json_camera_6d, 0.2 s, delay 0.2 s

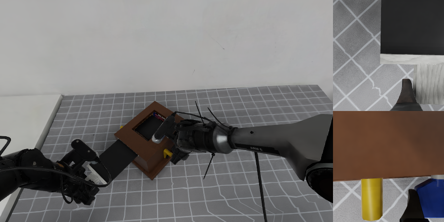R 61 114 620, 3 28 96, 61 -76 21, 40. L -212 204 508, 20 49 84, 76 46 -45, 40. Camera 597, -3 -66 -75
{"right": {"position": [0.061, 0.114, 0.620], "rotation": [-0.792, -0.579, 0.194, 0.610, -0.764, 0.208], "gripper": 0.040}, "left": {"position": [-0.212, 0.204, 0.508], "rotation": [0.614, -0.737, 0.283, 0.762, 0.461, -0.455], "gripper": 0.040}}

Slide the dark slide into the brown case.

{"right": {"position": [0.061, 0.114, 0.620], "rotation": [-0.792, -0.579, 0.195, 0.610, -0.765, 0.207], "gripper": 0.000}, "left": {"position": [-0.211, 0.202, 0.508], "rotation": [0.616, -0.737, 0.279, 0.760, 0.463, -0.456], "gripper": 0.045}}
